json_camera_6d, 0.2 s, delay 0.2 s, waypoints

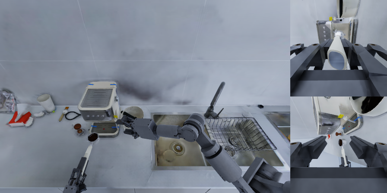R -114 151 689, -76 8 64, 46 76 46, 59. L -303 326 688, 9 -71 70, -1 70 71, 20. Base. Camera 988, 0 -73 -68
{"right": {"position": [-0.114, 0.151, 0.689], "rotation": [0.451, -0.647, 0.615, 0.460, 0.759, 0.461], "gripper": 0.059}, "left": {"position": [-0.303, 0.326, 0.688], "rotation": [0.996, 0.069, -0.060, -0.005, 0.701, 0.713], "gripper": 0.020}, "base": [0.000, 0.000, 0.000]}

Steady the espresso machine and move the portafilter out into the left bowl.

{"right": {"position": [-0.064, 0.184, 0.624], "rotation": [0.520, -0.522, 0.676, 0.319, 0.853, 0.413], "gripper": 0.060}, "left": {"position": [-0.302, 0.327, 0.688], "rotation": [0.996, 0.071, -0.061, -0.006, 0.700, 0.714], "gripper": 0.000}, "base": [0.000, 0.000, 0.000]}
